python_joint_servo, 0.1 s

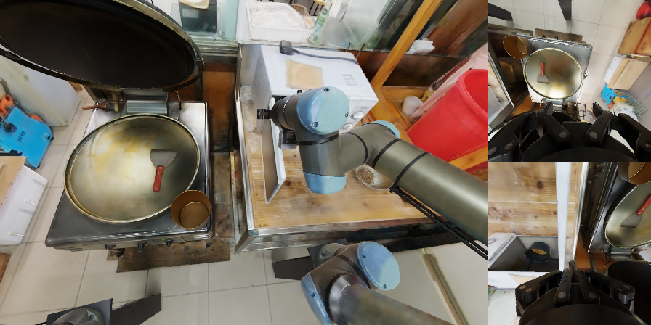R joints 103 -105 125 -151 -104 16, 468 -227 315, 66 -8 -74, 12 99 0, 0. L joints 72 -126 112 -104 -83 -16, 380 457 419, 47 -2 -88, 1 100 -2, 88. Camera 76 6 763, 46 -21 -87, -22 -97 11
right.servo_j([1.804, -1.839, 2.190, -2.628, -1.814, 0.272])
right.gripper.move(0.000)
left.servo_j([1.250, -2.194, 1.962, -1.824, -1.451, -0.274])
left.gripper.move(0.088)

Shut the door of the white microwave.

right.servo_j([1.835, -1.805, 2.196, -2.662, -1.844, 0.308])
